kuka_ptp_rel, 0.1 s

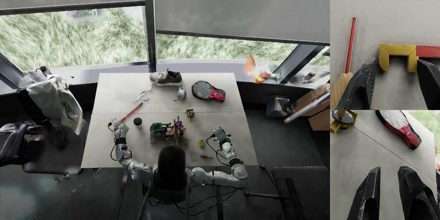R joints -104 -112 130 -12 63 -16 -1, 312 -291 157, 89 16 -43, 38 -79 49, 20. L joints -43 49 -3 41 -80 39 47, 340 385 12, 38 47 -80, 78 -63 0, 44. Camera -92 37 1154, 46 1 -89, 7 -100 2

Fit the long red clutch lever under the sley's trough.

R: GRIP(19.6)
L: PTP_REL {A1 0.05, A2 -0.09, A3 -0.01, A4 0.03, A5 -0.14, A6 0.07, A7 0.02}
L: GRIP(0.0)
